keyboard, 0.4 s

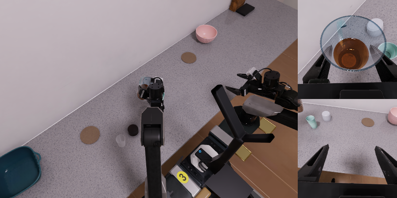R 422 813 629, -67 38 64, 67 -6 74, 94. L -6 878 630, -25 45 86, 91 41 5, 80. Camera 1024, 0 84 54, 100 0 0

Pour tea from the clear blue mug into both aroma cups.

L> d5 f11 w1 k5 j21 x14
